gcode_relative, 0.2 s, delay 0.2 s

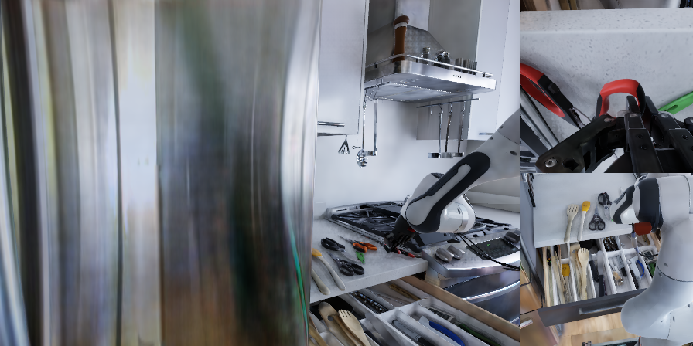R 654 -51 56, 52 -1 -86, -2 100 -3, 10. Camera -43 724 427, 94 -33 -10, -33 -94 2

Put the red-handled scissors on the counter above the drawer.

G91 G1 X3.2 Y-5.8 Z-2.9 A0.0 B-0.6 C0.0 S0.0
